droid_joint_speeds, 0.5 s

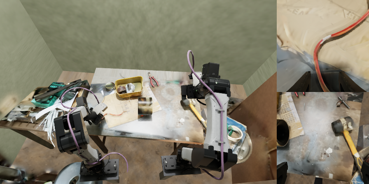R joints -13 74 90 -78 -6 -11, 275 -277 311, 48 0 -88, -2 -100 -1, 90. L joints 16 94 44 -27 26 56, 300 242 37, 31 -36 -88, -69 -72 5, 34. Camera -132 20 933, 57 -3 -82, -6 -100 0

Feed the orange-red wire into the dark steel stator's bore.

[0.00, 0.00, 0.00, 0.00, 0.00, 0.00, 0.00, -0.05, 0.13, -0.03, 0.16, -0.01, -0.04, 0.62]
